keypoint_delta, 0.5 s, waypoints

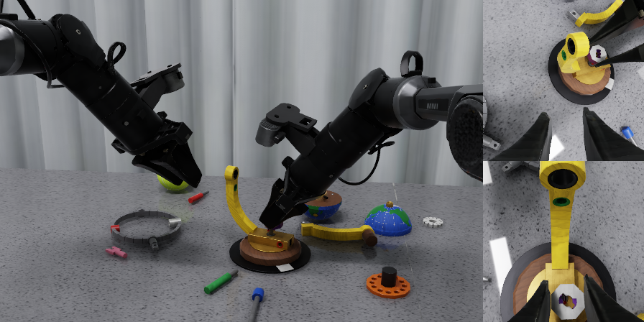R 44 331 748, -54 79 28, 41 -5 91, 23. L -76 265 730, 58 78 25, 68 -30 -67, 23. Camera 391, 0 32 95, 100 0 0

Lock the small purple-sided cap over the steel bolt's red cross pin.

R499496498500495514481499472 L500499500504499498498502504
